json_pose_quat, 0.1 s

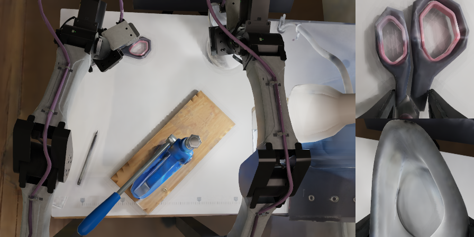R 553 -230 120, 44 2 -90, 16 -99 5, 67. L 536 59 22, 20 -34 -92, -84 -54 2, 31. Camera 212 26 1004, 14 -14 -98, -2 -99 14
{"right": {"position": [0.553, -0.230, 0.120], "rotation": [0.007, 0.971, 0.084, 0.225], "gripper": 0.067}, "left": {"position": [0.536, 0.059, 0.022], "rotation": [0.106, 0.862, -0.465, 0.173], "gripper": 0.031}}

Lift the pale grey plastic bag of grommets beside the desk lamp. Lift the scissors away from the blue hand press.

{"right": {"position": [0.553, -0.237, 0.118], "rotation": [0.025, 0.971, 0.070, 0.226], "gripper": 0.027}, "left": {"position": [0.541, 0.064, 0.010], "rotation": [0.103, 0.866, -0.456, 0.177], "gripper": 0.000}}
